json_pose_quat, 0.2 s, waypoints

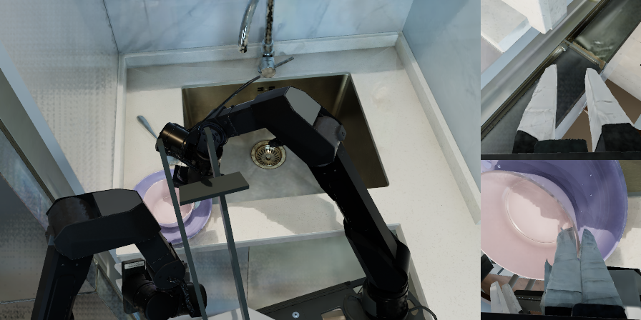R 283 -7 53, 8 21 -97, -37 -90 -23, 4. L 168 181 31, 67 38 -64, -73 21 -65, 25. Camera -233 41 970, 54 -17 -83, -29 -96 0
{"right": {"position": [0.283, -0.007, 0.053], "rotation": [0.114, -0.975, 0.190, -0.019], "gripper": 0.004}, "left": {"position": [0.168, 0.181, 0.031], "rotation": [0.412, -0.621, 0.659, -0.102], "gripper": 0.025}}

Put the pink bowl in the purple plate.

{"right": {"position": [0.286, -0.007, 0.044], "rotation": [0.116, -0.974, 0.194, -0.025], "gripper": 0.000}, "left": {"position": [0.168, 0.181, 0.030], "rotation": [0.413, -0.621, 0.658, -0.102], "gripper": 0.026}}
